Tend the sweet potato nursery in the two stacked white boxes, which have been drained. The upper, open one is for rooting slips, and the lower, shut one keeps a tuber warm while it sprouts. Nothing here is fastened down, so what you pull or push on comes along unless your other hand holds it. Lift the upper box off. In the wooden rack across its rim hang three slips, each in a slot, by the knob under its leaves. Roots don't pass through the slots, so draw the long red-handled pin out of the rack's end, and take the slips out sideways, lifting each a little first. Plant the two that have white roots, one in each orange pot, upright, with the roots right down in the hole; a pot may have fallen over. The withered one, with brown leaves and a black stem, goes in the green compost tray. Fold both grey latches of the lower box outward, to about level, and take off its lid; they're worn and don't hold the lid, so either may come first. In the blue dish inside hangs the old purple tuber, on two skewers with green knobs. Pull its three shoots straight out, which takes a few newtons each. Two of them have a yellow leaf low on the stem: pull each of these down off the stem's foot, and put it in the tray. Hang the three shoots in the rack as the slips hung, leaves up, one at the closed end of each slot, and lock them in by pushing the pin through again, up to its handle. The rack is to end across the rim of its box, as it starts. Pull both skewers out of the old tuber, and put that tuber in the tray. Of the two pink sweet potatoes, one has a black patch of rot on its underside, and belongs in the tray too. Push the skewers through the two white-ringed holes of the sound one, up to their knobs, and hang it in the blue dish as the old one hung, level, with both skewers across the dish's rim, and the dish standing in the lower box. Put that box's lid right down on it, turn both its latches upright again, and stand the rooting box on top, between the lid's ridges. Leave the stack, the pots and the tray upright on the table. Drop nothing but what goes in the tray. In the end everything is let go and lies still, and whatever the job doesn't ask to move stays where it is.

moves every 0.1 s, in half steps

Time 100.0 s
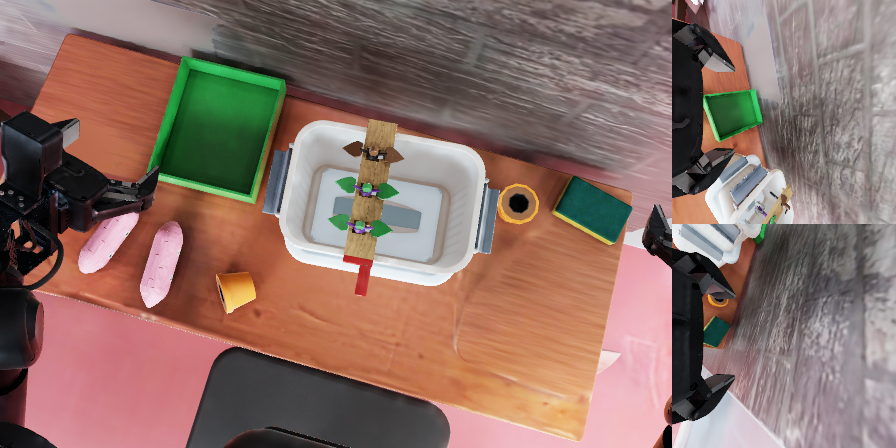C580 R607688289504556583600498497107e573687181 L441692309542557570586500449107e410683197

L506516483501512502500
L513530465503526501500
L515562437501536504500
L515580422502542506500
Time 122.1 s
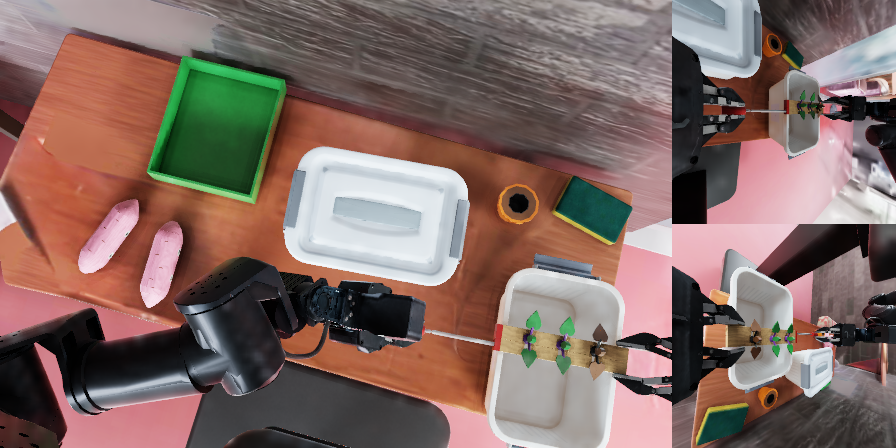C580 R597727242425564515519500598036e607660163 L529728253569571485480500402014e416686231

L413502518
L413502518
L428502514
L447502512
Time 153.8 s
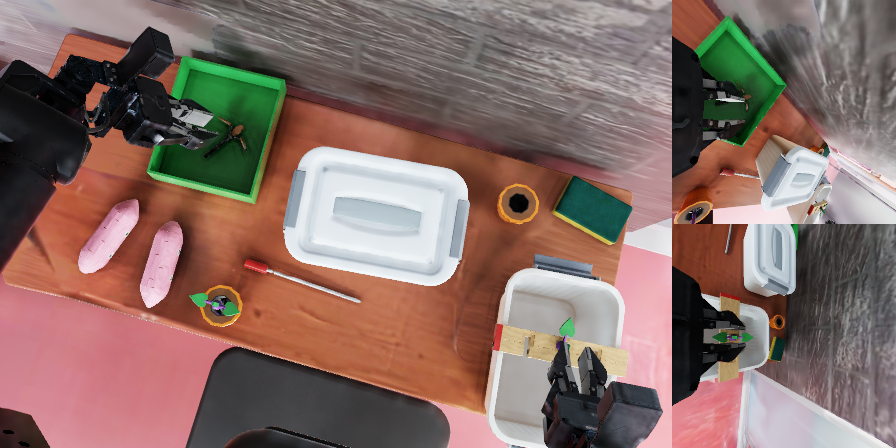C580 R578714245516565575598500479022e566659123 L456738327569572501528474408030e400670249

R501496502
hold
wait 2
R504518516
R508538527
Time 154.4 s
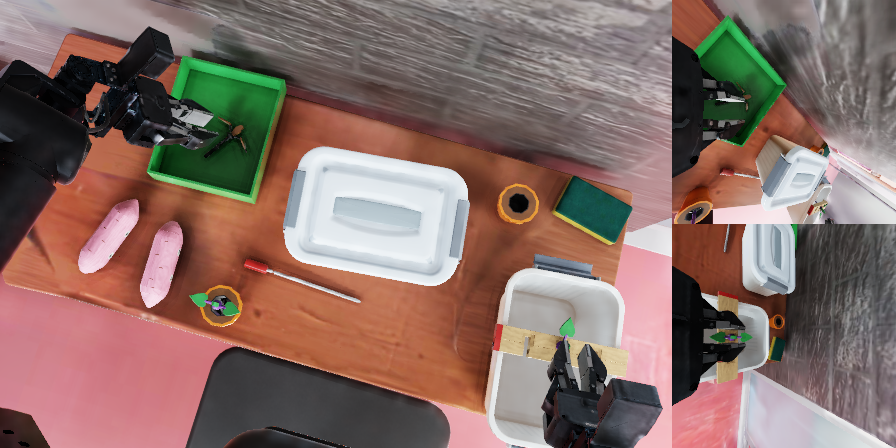C580 R578715245516565575598500479022e566659124 L456738327569572501528474408030e400670249

R507542525
R504536518
R501522508500500500479
R501508502500500500479
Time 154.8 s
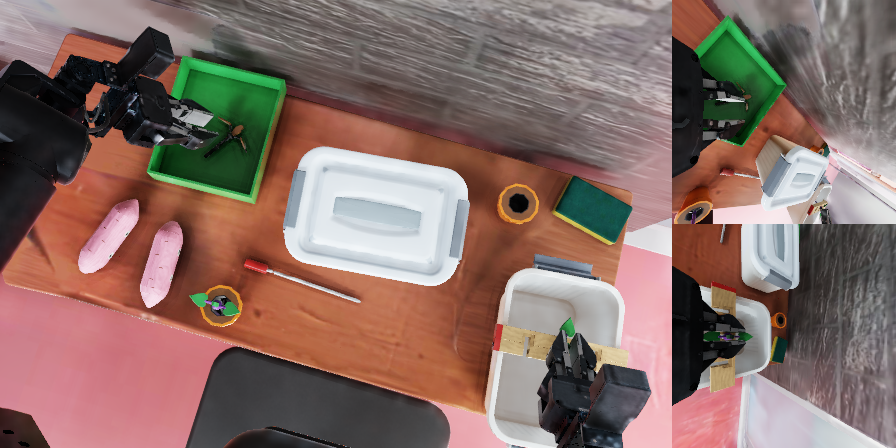C580 R579722249516564575598500479010e567664127 L456738327569572501528474408030e400670249

R501500502500500500487
R500500500500500500495
R500500500500500500495
R501500502500500500495
R500492500
R502482499
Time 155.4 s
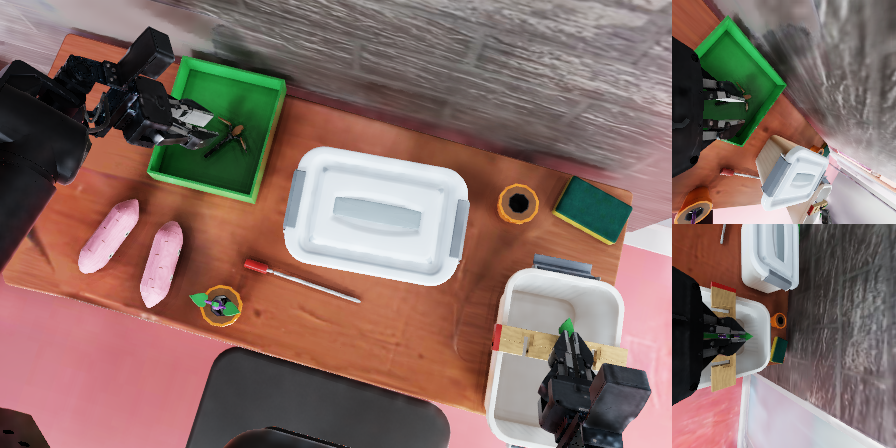C580 R579722249516565575598500479006e567663127 L456738327569572501528474408030e400670249

R500480489
R497486475
R491494459
R488496447
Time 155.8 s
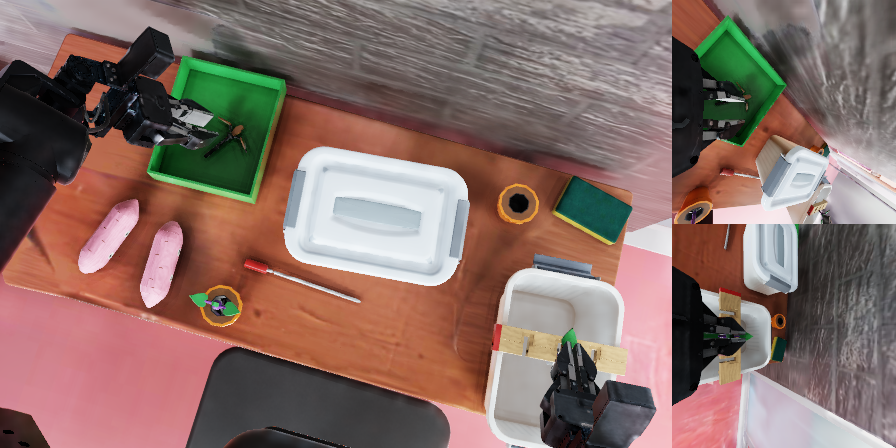C580 R578718244516564575598500479006e565658123 L456738327569572501528474408030e400670249

R489484449
R492470456
R495438474
R496418484
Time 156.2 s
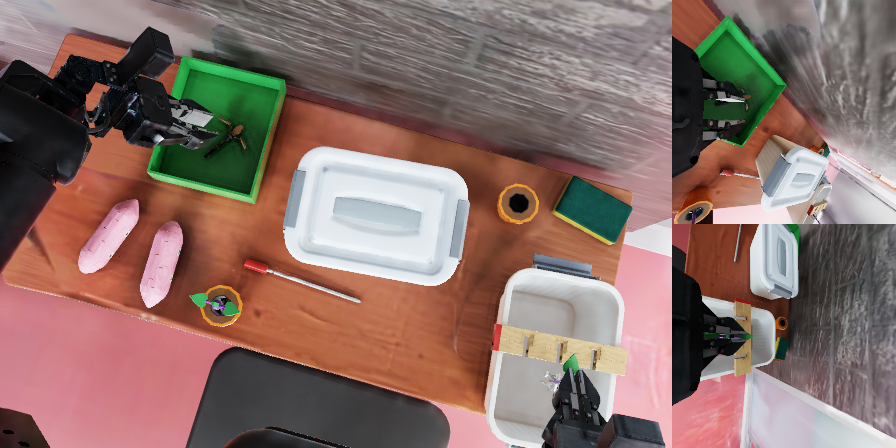C580 R576712237515565575598501479006e563649117 L456738327569572501528474408030e400670249

R502426495
R505448496
R503474497
R502490499
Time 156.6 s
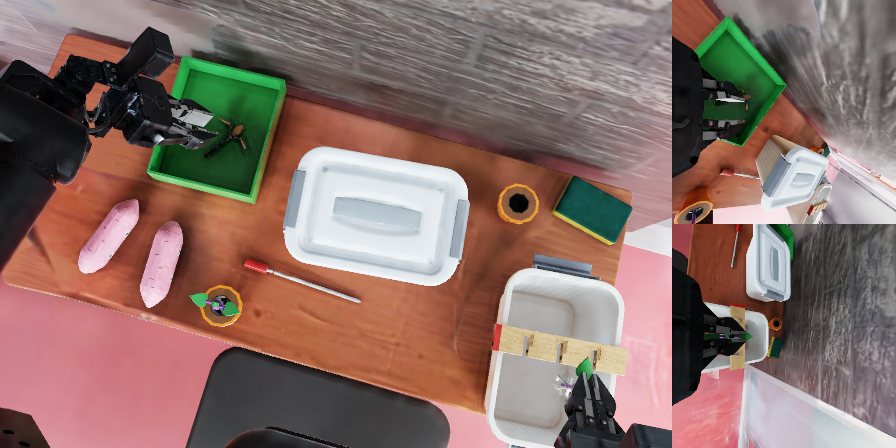C580 R576701236516564575598500479006e562646115 L456738327569572501528474408030e400670249

Re508494499
Re508494499
hold
hold
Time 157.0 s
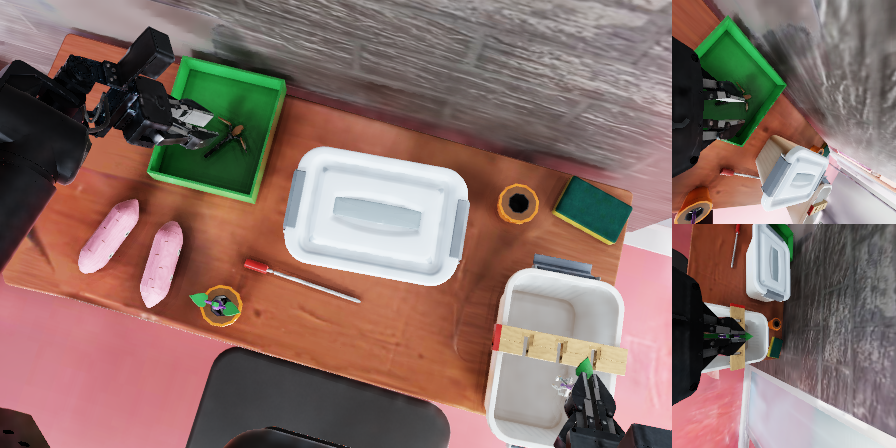C580 R576701236516564575598500479006e564646116 L456738327569572501528474408030e400670249

hold
R505494526500490500495
R506488551500482500495
R516474592505470496495
R518468617505460496495
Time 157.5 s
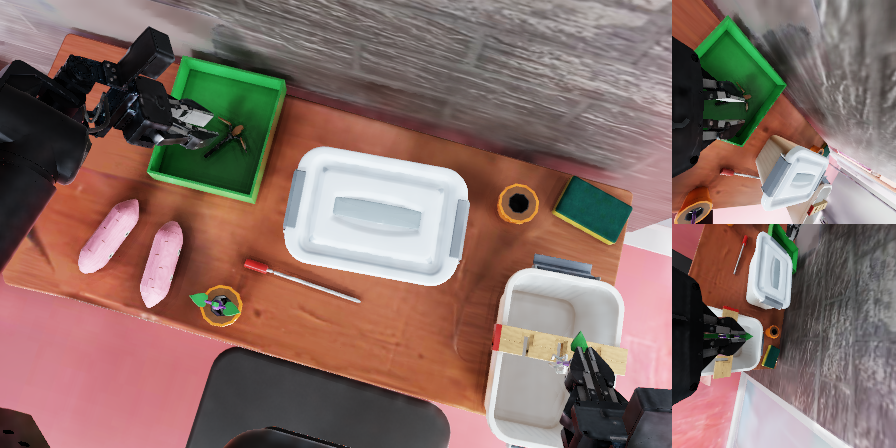C580 R575701247502566575600503495006e576655126 L456738327569572501528474408030e400670249

R523472630506456493495
R520480633507456495495
R509504625503452497495
R505518622503450497495
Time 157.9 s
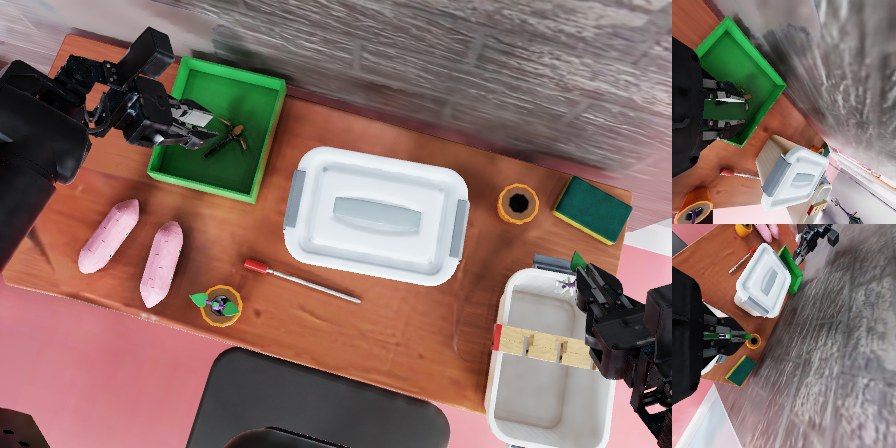C580 R577700271477565573596502528006e601660152 L456738327569572501528474408030e400670249

R503532616503450497495
R502538614503448497495
R500540613501448497495
R498538614503450497495
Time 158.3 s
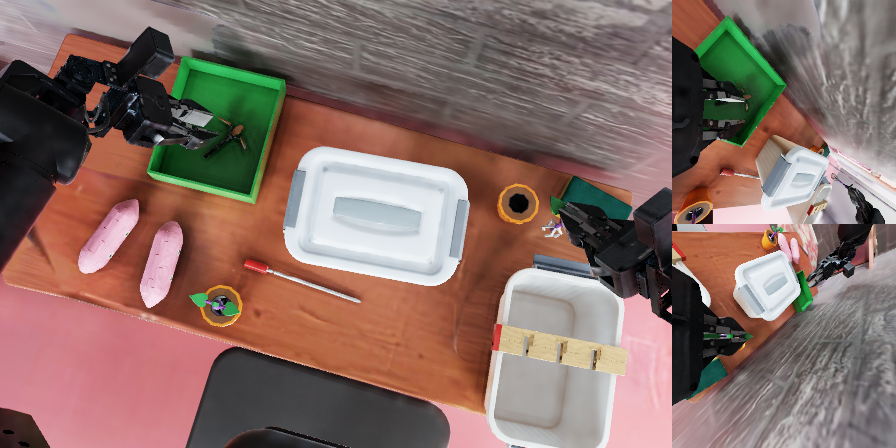C580 R577710291452565559578501562006e610659176 L456738327569572501528474408030e400670249

R485546596504450499495
R475560571502450499495
R475558535500464500495
R476548511501476502495
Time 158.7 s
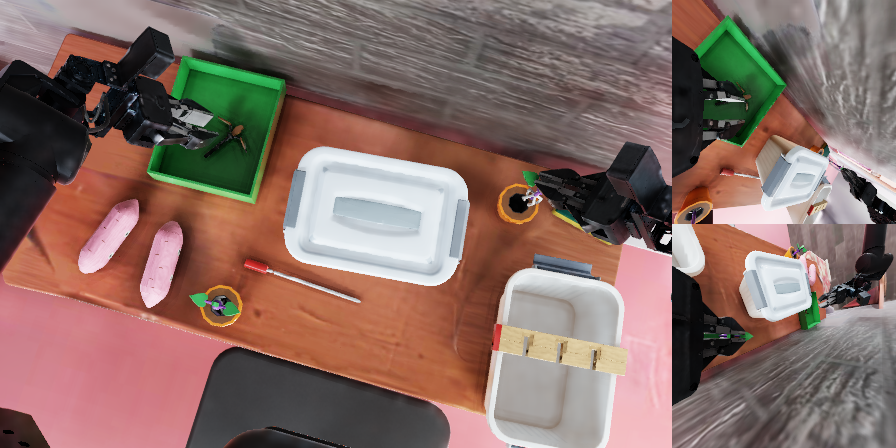C580 R572722302436564542556500583006e606664195 L456738327569572501528474408030e400670249

R485526501500486500495
R494510502
R498496505
hold
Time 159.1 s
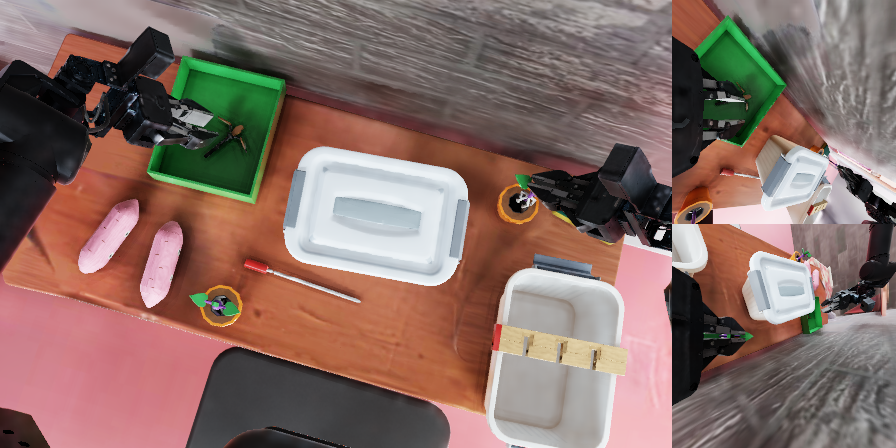C580 R571724302435565540552500585006e604665197 L456738327569572501528474408030e400670249

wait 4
R499514498
R499526498
R497532497
R497534497
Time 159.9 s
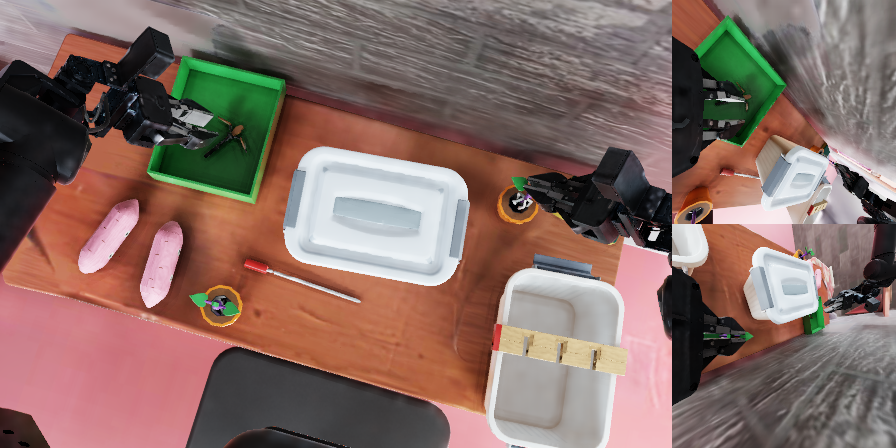C580 R571728302435565540552500585006e603666198 L456738327569572501528474408030e400670249

R499520498
R499508498
hold
hold
R500516500
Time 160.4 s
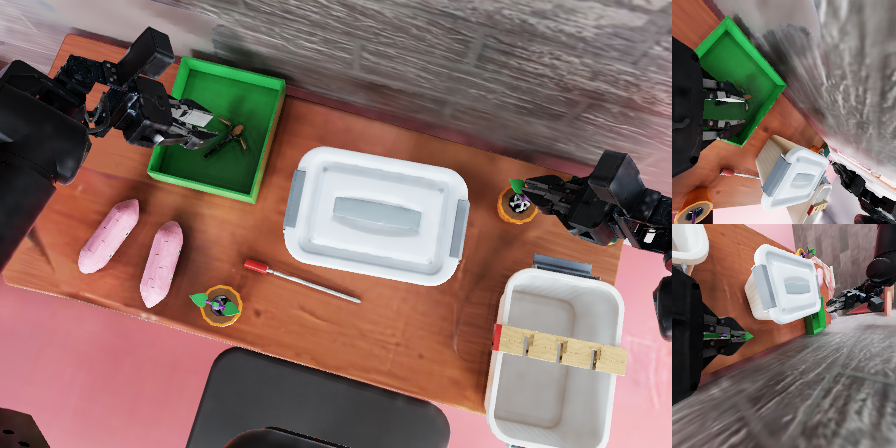C580 R571730302435565540552500585006e602667199 L456738327569572501528474408030e400670249

R500532500
R500542500
R498540501501502502495
R498522501
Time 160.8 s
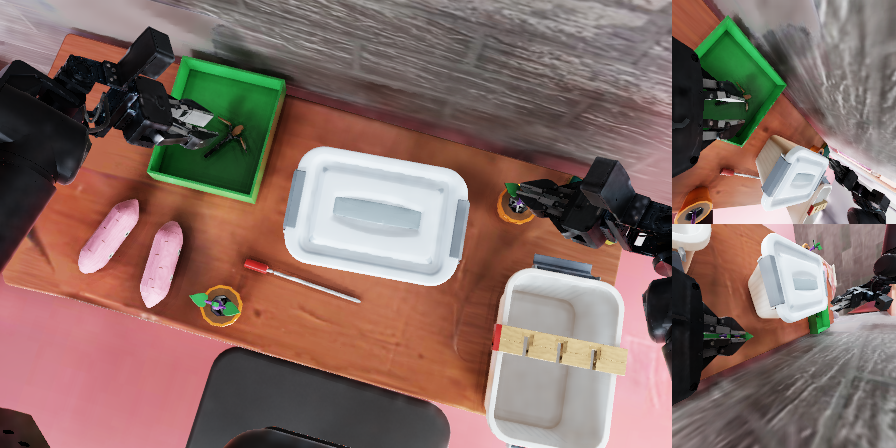C580 R571737302435564540552500585006e599669200 L456738327569572501528474408030e400670249

R499508498
hold
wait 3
R500502500500500500517 L516484485503512503500
R500502500500500500517 L532468471506524504500
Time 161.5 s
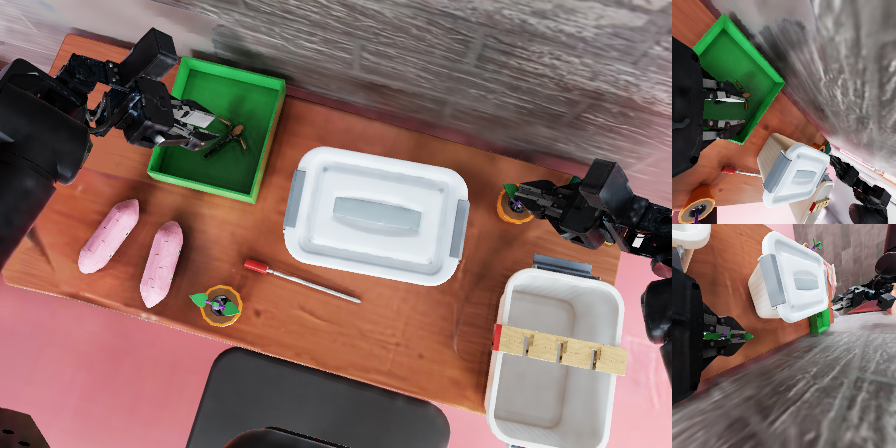C580 R571738302435564540553500585013e599669200 L458736326568573498524475406030e399669249

R506480498500500500514 L556450449509538507500
R509458495 L568444436511546511500
R517432487499486498500 L580448429512544508500
R519420478499472496500 L584458428514534508500
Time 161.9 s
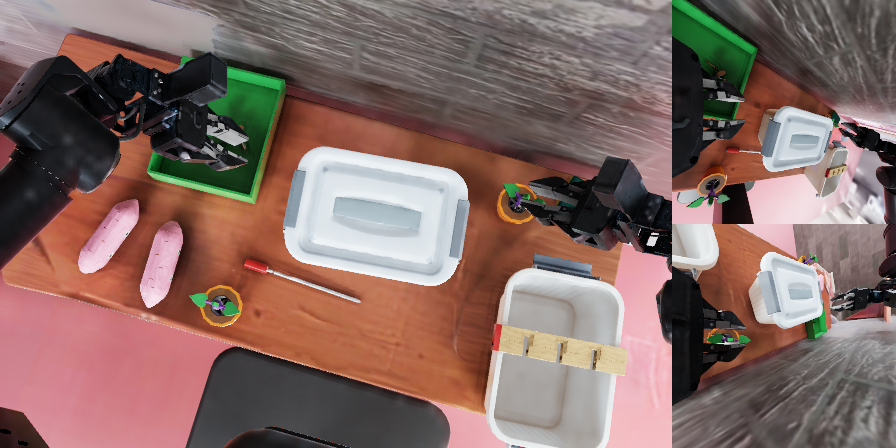C580 R572729299432565535546501589021e603666198 L471726313561578486498483401030e397667250

R526404462502456493484 L587472420512528508500
R523396442501444491484 L591478419511524507500
R521420449501456491485 L593478418510522505500
R514442463502472493495 L595478417510522505500
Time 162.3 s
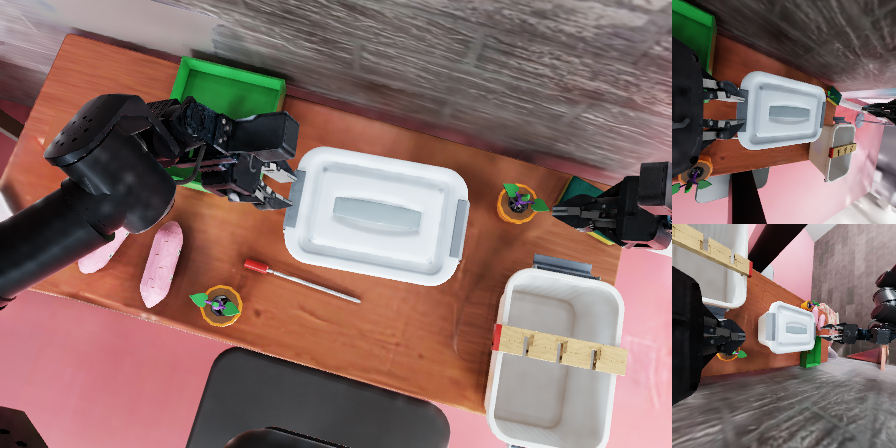C580 R576712288427568512516500599000e609659198 L488722298554583483483491402030e400669251

R505472479499488498500 L595478417513520506500
R502490495 L597478417513518506500
L596482415510508505500
L597484417508498505500
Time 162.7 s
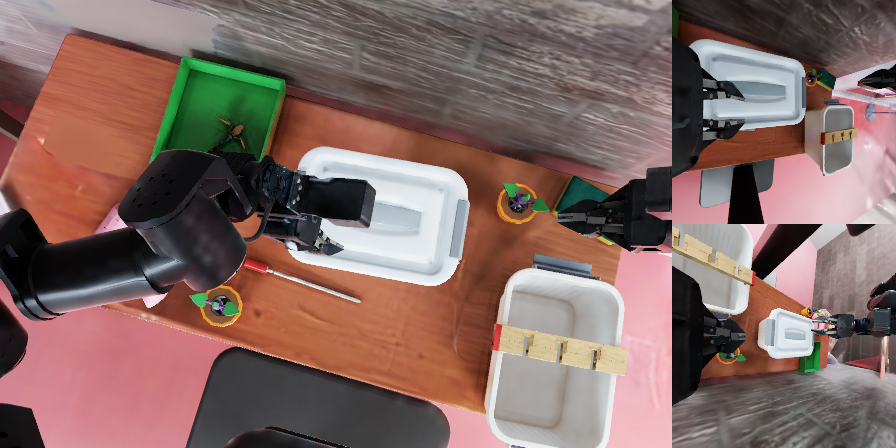C580 R576710287427568509513500599000e610657197 L506719282548587487478497402030e410673253

L578488430506494504500
L559490448505494502500
L529496474
L513496489e512508493
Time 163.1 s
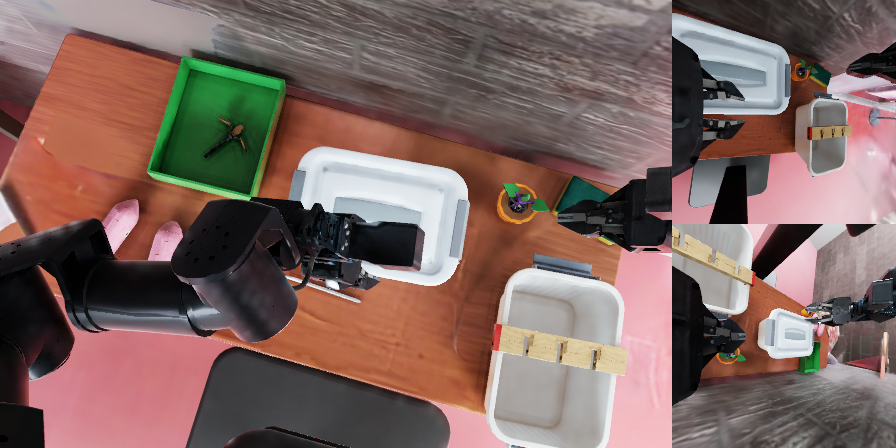C580 R576710287427568509512500599000e610657197 L515718274546588491482500402030e420677254

L503496501
L503500497
hold
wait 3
L506522500
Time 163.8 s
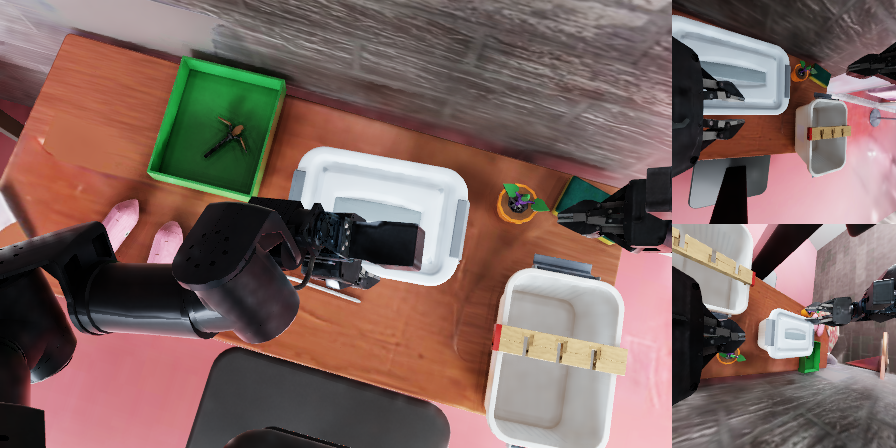C580 R576710287427568509512500599000e610657197 L515718274546588491482500402030e420678254

L511546500500504500500
L507548497
L501534497
L501524497
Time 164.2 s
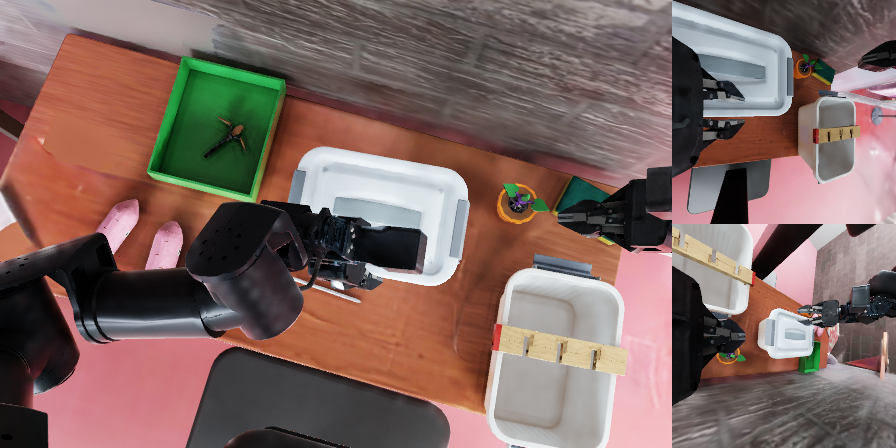C580 R576710287427568509512500599000e610657197 L517726274546588491480500402030e421680251

L500524500
L500514500
L499504498
L499504498
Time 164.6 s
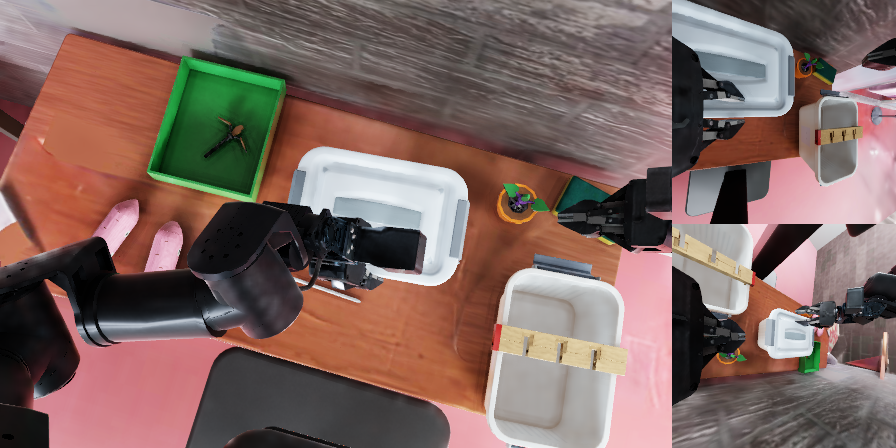C580 R576710287427568509512500599000e610657197 L517728274546588491480500402030e421680250

L499504498
L497504499
L497504497
L497504497
L497504499
L497500499
L497496497
L497496497500500500470
L500496500500500500470
L500498500500500500481
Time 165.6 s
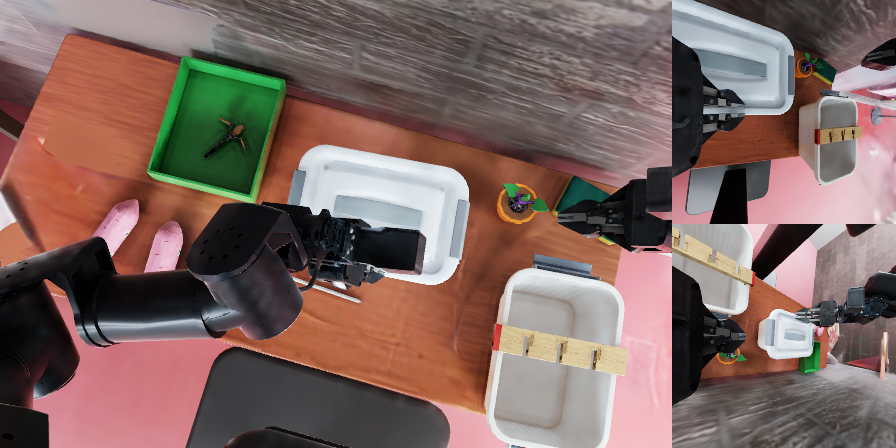C580 R576710287427568509512500599000e610657197 L517727274546588491480500402010e421680250

L500500500500500500491
L500500500500500500491
L500500500500500500491
L500470500
L500440500
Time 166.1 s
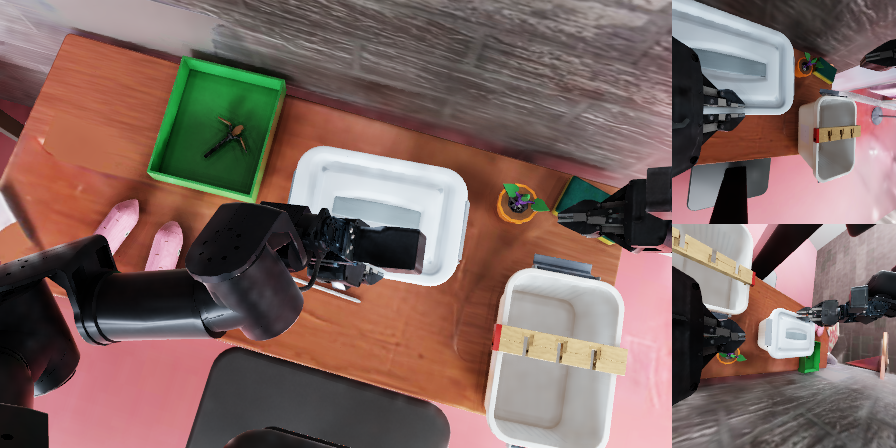C580 R576710287427568509512500599000e610657197 L516724273546588490480499402010e421680251

L504450505
L502480506
hold
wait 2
L476494515500492500491
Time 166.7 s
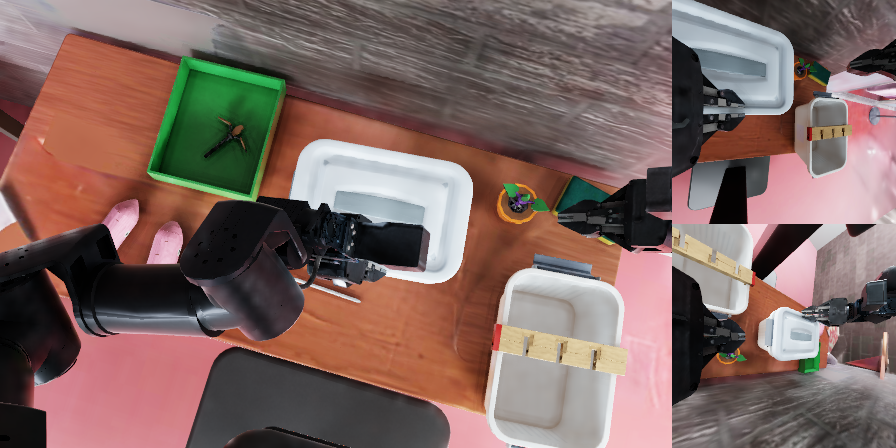C580 R576710287427568509512500599000e610657197 L516720274547588491481500402010e420678253

L454490532500482500491
L426488553500468500491
L409486564500462500491
L398490568500460500491
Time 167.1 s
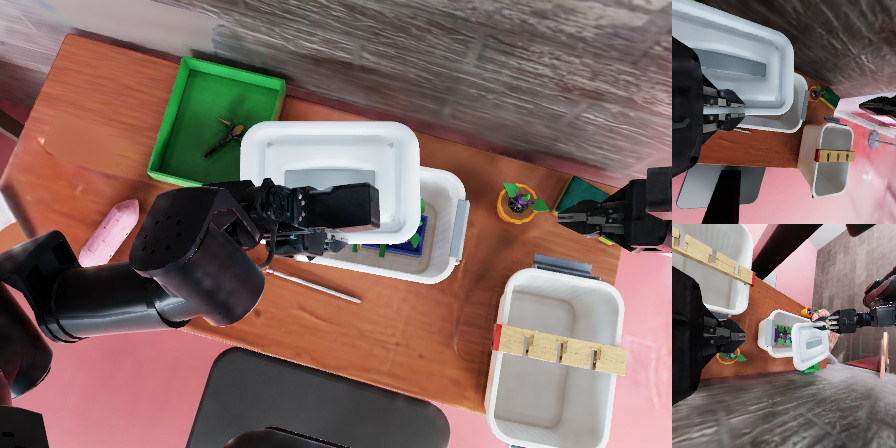C580 R576710287427568509512500599000e610657197 L504717283547588499499500400010e413678249

L397492567500460500491
L394496564500460500491
L391498562500460500491
L390502560498460501491
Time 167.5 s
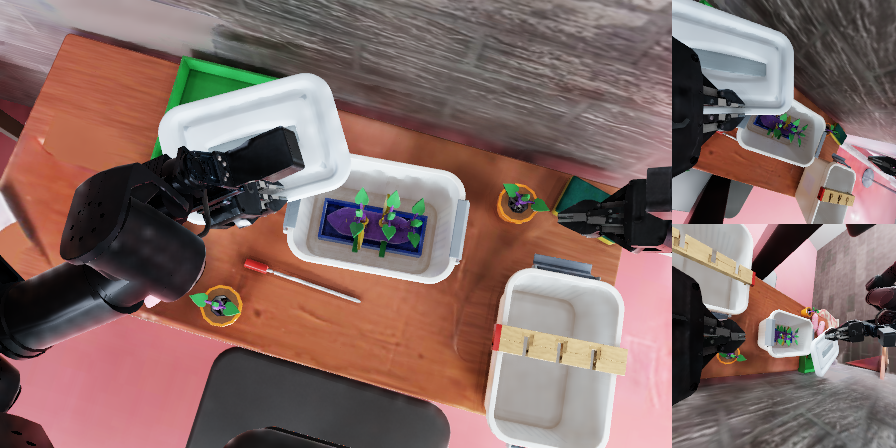C580 R576710287427568509512500599000e610657197 L481716298545588514529500404010e404677240

L391502562500462500491
L389502563500462500491
L389502563500460500491
L391502562500460500491e502508478
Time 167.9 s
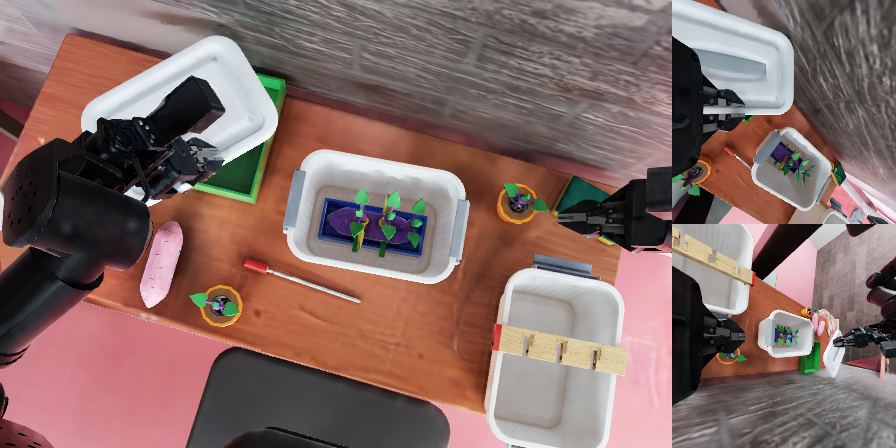C580 R576710287427568509512500599000e610657197 L459716311540588526554501416010e401677234

L390504560498460501491
L401520554497464499491
L406530552499466498491
L419556541500468500491
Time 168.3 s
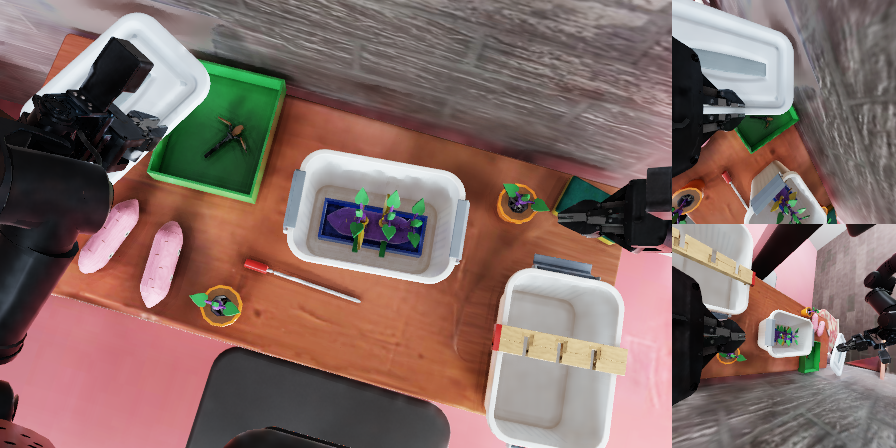C580 R576710287427568509512500599000e610657197 L439720322532588535573501431010e403680232

L428574536500468500491
L439596525497472499491
L440604523497474499491
L446608520497474499491
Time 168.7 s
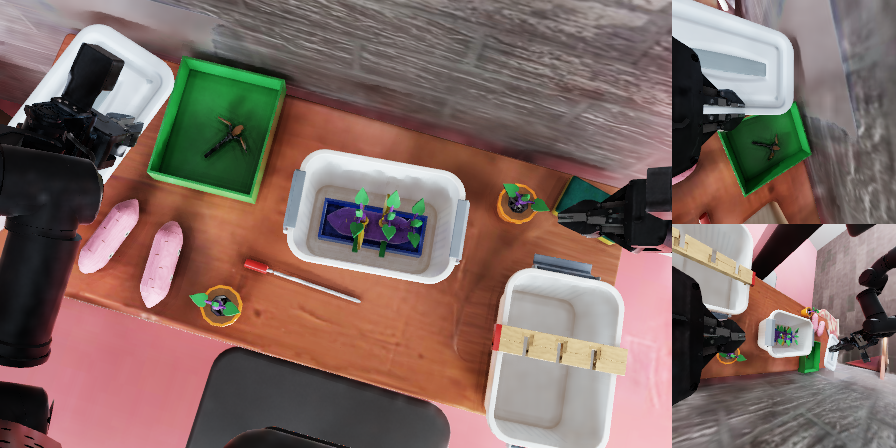C580 R576710287427568509512500599000e610657197 L426739328524588540584501446010e411684229

L448606522499474498491
L467580515499482496491
L482556504499490496491
L496536506
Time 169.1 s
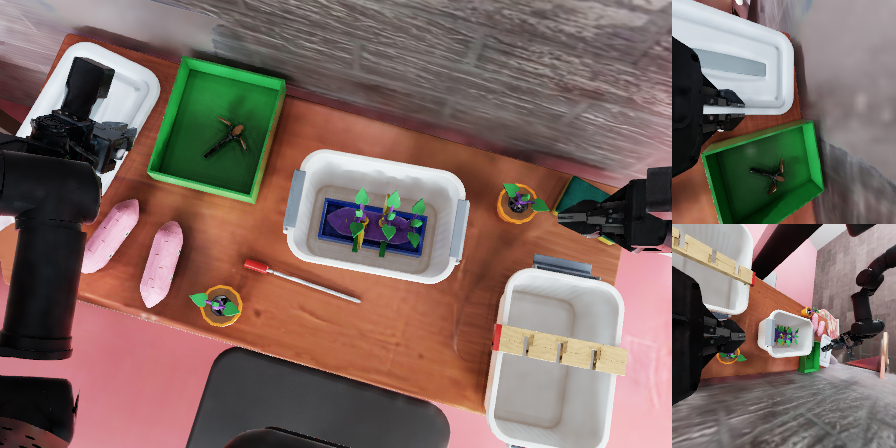C580 R576710287427568509512500599000e610657197 L420754331521588542590500455010e417686230

L500534500
L501520502
L500508500
hold
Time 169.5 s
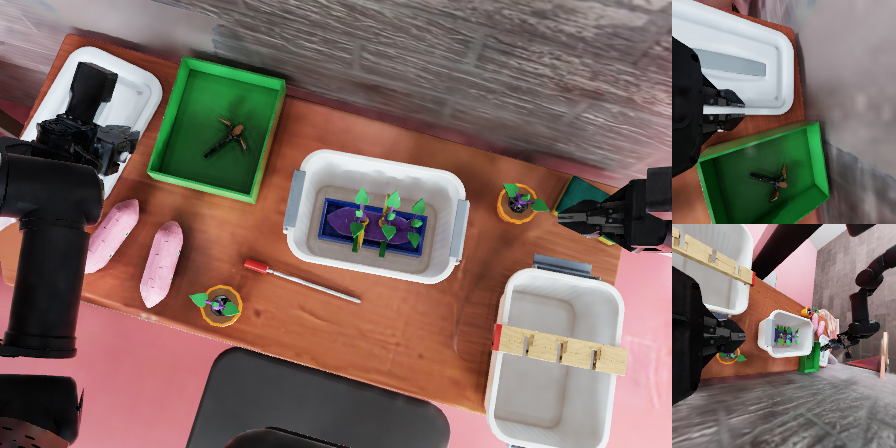C580 R576710287427568509512500599000e610657197 L420757331521588542590500456010e418687231

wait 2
L500500500500500500515
L500500500500500500515
L500500500500500500512
hold
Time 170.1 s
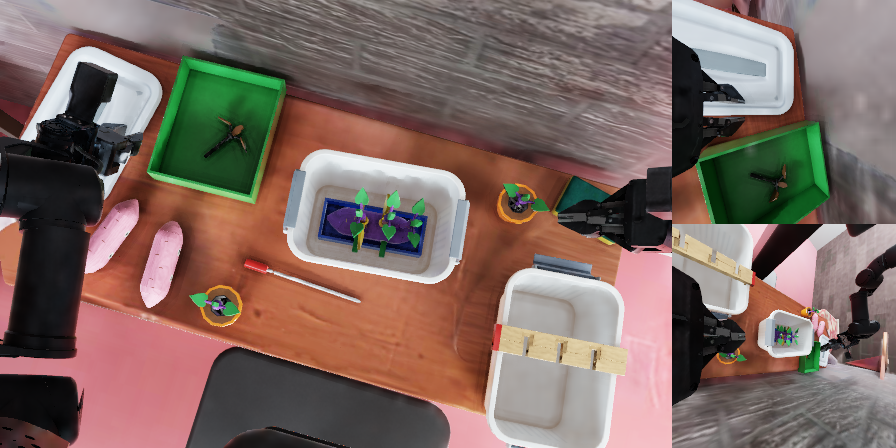C580 R576710287427568509512500599000e610657197 L420757331521588542590500456023e418687231

hold
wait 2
R497500499 L500482500
R494502500 L500462500
R479506501 L521442492503514497500
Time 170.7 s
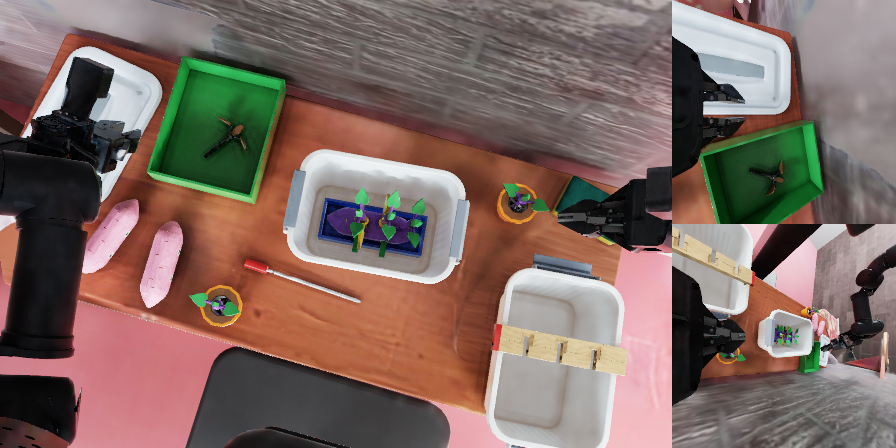C580 R576710287427568509513500599000e610657197 L422752331523588542589499455023e417686230

R464512501501502502500 L544434479504526494500
R449516500 L569440463505540492500
R446518499499502503500 L590448455508550488500
R442516500 L596458449507552489494
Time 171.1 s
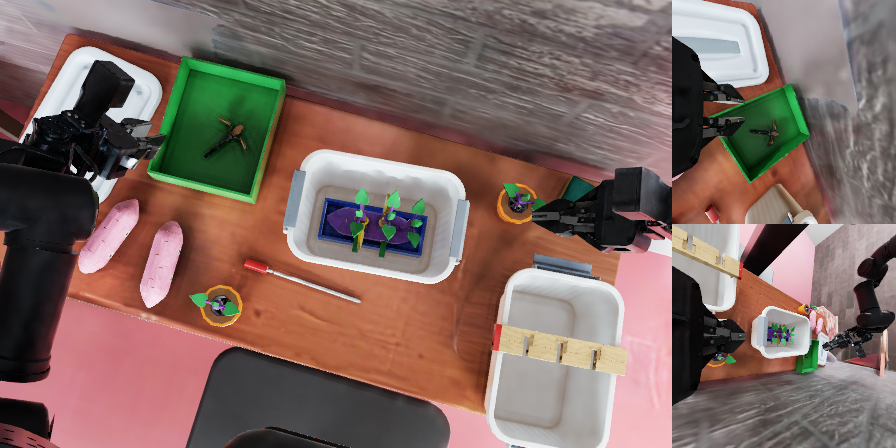C580 R567712288427567511515500599000e609660197 L437740325541583537572495431023e410685225

R444516500501502502500 L598462448507550489494
R442516500 L601462449507548489490
R444518498500502504500 L602464447505548490493
R442516498 L602464449507548491492e474486505
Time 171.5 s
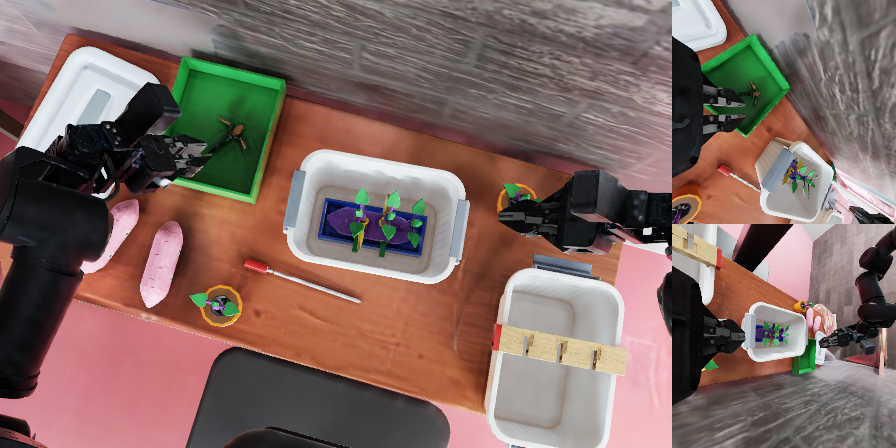C580 R557715288426566513517499599000e606663197 L458731315559577524544494410012e406683222

R444518498 L602464449507548491495e480488514
R442516500501502502500 L600466447505550492495
R442516500 L603464451507550489500
R444516498 L603462455507552489494
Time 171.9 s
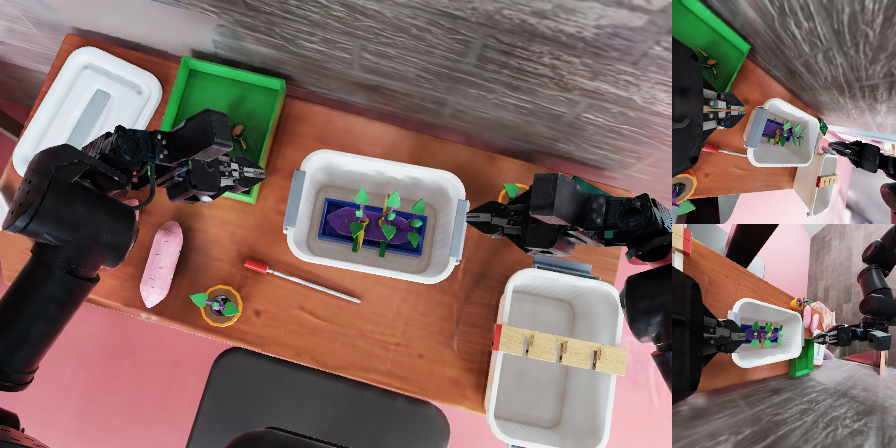C580 R547718288426566514519499598000e603666197 L478724304570572504509496401002e404681226

R444516500500500504500 L602464453507554489500
R466508500 L575474467506542493500
R484504497 L554484478503530497500
L526494490501516497500
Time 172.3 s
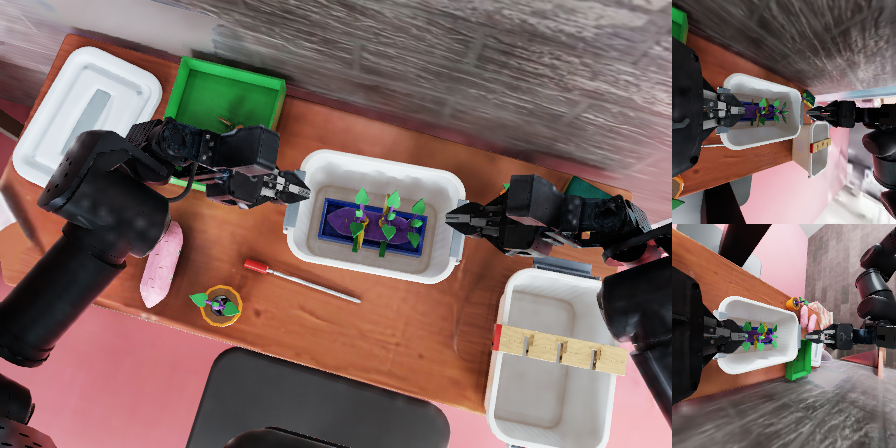C580 R542720288425564514519500598000e601668198 L492719298572568487483500402000e406681234

L507498497
hold
hold
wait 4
R500512500 L500512500
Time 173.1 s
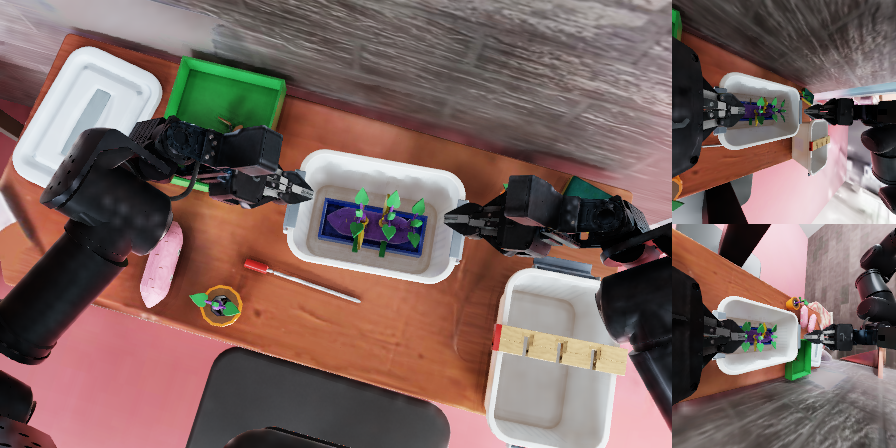C580 R541720288425564514519500598000e601669198 L493719298572568486481500402000e406681234

R501522497 L497522499
R500530496499502498500 L497530497
R500530496 L500530496
R504524494 L495526498
